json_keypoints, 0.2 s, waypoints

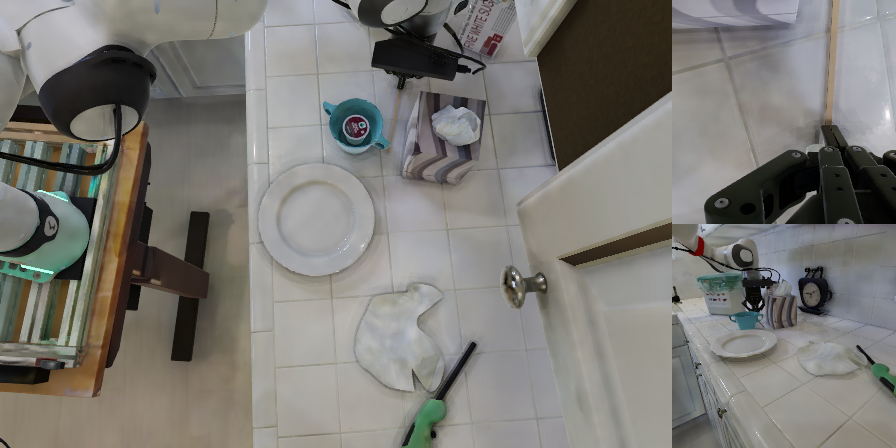R 677 332 13, -2 -11 -99, -99 14 1, 3. Camera 574 -157 824, -1 23 -97, 100 6 0
{"arm": {"points": [679.2, 345.2, 132.4, 688.1, 330.6, 13.1, 665.1, 333.8, 13.2]}}

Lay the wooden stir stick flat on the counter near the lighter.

{"arm": {"points": [681.5, 363.6, 146.2, 688.9, 347.5, 27.1, 669.1, 350.3, 27.2]}}
